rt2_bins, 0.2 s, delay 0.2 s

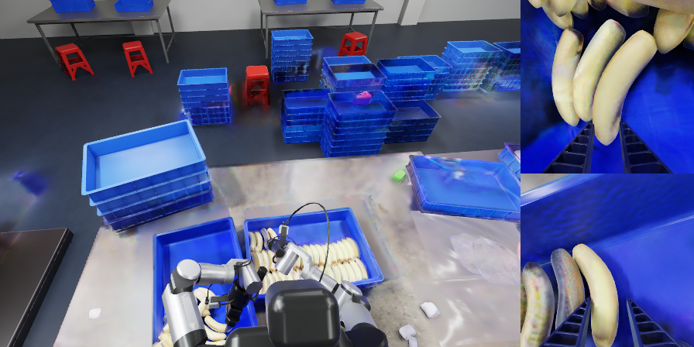R 592 -53 25, 74 7 -67, -11 -97 -23, 41. L 213 202 24, -38 43 -82, 90 -1 -43, 28. Camera -111 71 1253, 70 -4 -71, -7 -100 -1

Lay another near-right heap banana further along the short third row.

0 122 125 158 128 128 150 152 138 122 157 128 129 112 220
